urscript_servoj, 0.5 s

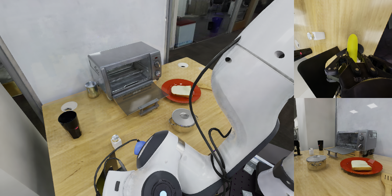R joints 28 21 6 -130 -64 154 19, 485 300 30, 41 -14 -90, -85 30 -43, 37. Camera 324 431 615, 39 -65 -65, -86 -51 0
servoj([0.4847, 0.3660, 0.1102, -2.2609, -1.1148, 2.6876, 0.3394])
rq_move(148)

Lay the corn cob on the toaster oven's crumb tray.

servoj([0.3853, 0.0845, 0.1346, -2.4697, -0.9804, 2.6929, 0.1417])
rq_move(255)
